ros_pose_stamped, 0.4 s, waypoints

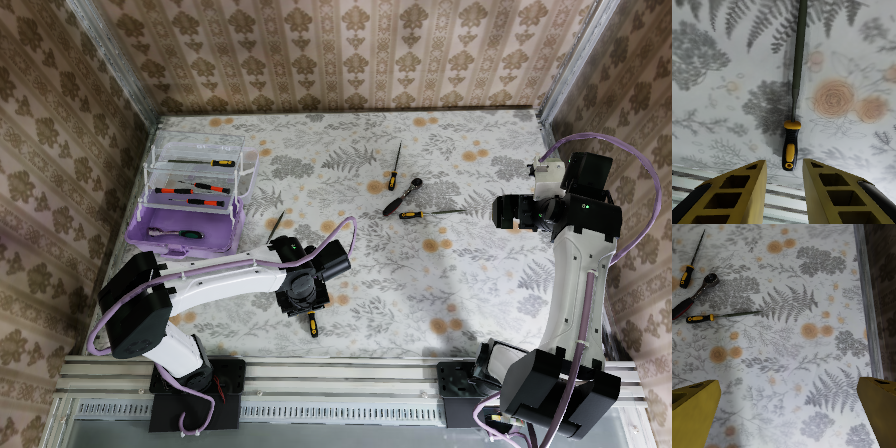R 281 -370 226, 57 -1 -82, 0 -100 1, 93. L 138 76 69, 3 2 -100, 28 -96 -1, 22. Camera -150 -38 954, 48 5 -87, 2 -100 -5
right_pose: {position: {x: 0.2808, y: -0.3703, z: 0.2261}, orientation: {x: 0.955, y: 0.001, z: 0.296, w: 0.003}}
right_gripper: {position: 0.0929}
left_pose: {position: {x: 0.1379, y: 0.0757, z: 0.0694}, orientation: {x: -0.990, y: -0.143, z: -0.015, w: 0.009}}
left_gripper: {position: 0.0215}

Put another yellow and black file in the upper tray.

right_pose: {position: {x: 0.2805, y: -0.3698, z: 0.2260}, orientation: {x: 0.956, y: 0.000, z: 0.295, w: 0.002}}
right_gripper: {position: 0.0930}
left_pose: {position: {x: 0.1281, y: 0.0655, z: 0.0694}, orientation: {x: -0.993, y: -0.116, z: -0.003, w: 0.003}}
left_gripper: {position: 0.0217}
